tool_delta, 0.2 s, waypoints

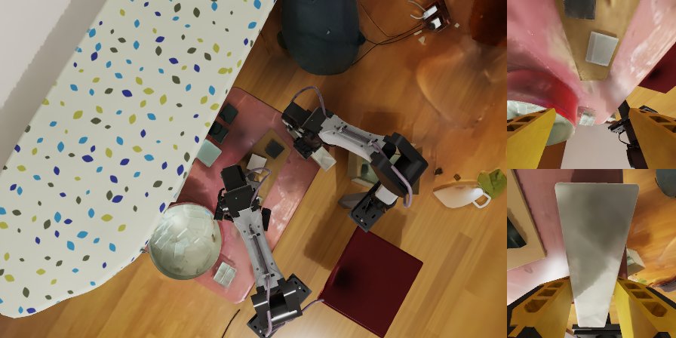R 194 1286 209, 7 100 -6, 73 -1 68, 46. L -19 1193 -19, -3 98 -19, 98 -1 -21, 94. Camera 1304, 1 99 10, 100 -1 0

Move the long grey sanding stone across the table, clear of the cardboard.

R527502481500508488489 L505500520502496507500
